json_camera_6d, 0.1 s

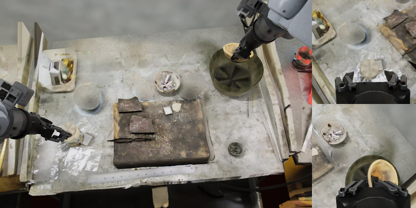R 240 -146 879, -16 21 97, 52 -81 26, 9. L -282 74 835, 22 16 96, 86 44 -27, 75. Camera 864, -4 -48 -87
{"right": {"position": [0.240, -0.146, 0.879], "rotation": [-0.838, -0.545, -0.024, 0.521, -0.813, 0.260], "gripper": 0.009}, "left": {"position": [-0.282, 0.074, 0.835], "rotation": [0.465, -0.884, 0.042, 0.856, 0.437, -0.275], "gripper": 0.075}}

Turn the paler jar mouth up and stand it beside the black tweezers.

{"right": {"position": [0.244, -0.135, 0.895], "rotation": [-0.837, -0.547, -0.026, 0.522, -0.812, 0.260], "gripper": 0.000}, "left": {"position": [-0.279, 0.074, 0.845], "rotation": [0.463, -0.885, 0.044, 0.858, 0.435, -0.274], "gripper": 0.074}}
